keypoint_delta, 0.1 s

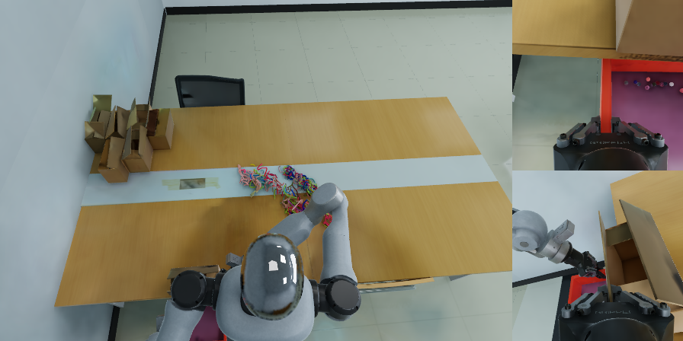R -177 1298 216, -70 66 -28, -6 34 94, 7. L -342 1527 134, -1 91 42, 99 -5 11, 14. Camera 1455, 2 85 53, 100 -2 0

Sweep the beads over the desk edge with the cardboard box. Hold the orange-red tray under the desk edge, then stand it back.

R501493510499502506500497493 L496500486486501498515500501
